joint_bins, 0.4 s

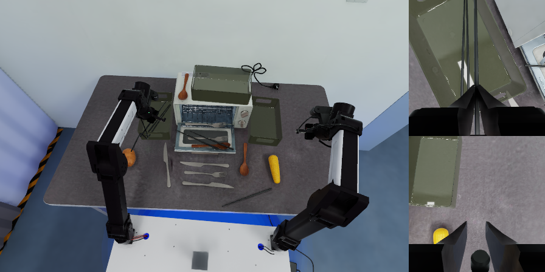R joints -20 96 93 -59 -10 -18, 390 -421 208, 49 0 -87, -2 -100 0, 24. L joints -5 121 113 -62 3 19, 485 256 128, 32 -8 -94, -38 -92 -5, 5. Camera -90 8 939, 52 0 -85, 4 -100 2

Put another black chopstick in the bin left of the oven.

128 128 128 128 128 128 70 130 192 219 97 128 132 0
